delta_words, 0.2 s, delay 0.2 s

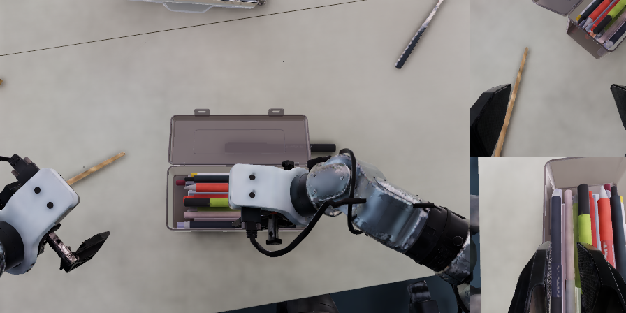R 7 787 93, -69 72 -9, 1 13 99, 20. L -176 721 91, 47 77 43, 68 0 -74, 82. Camera 844, 0 98 21, 100 0 0

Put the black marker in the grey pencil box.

R right 40 up 22 away 38 tipaway 3 ccw 1 tipright 9 open 1 L right 0 tipaway 0 open 1
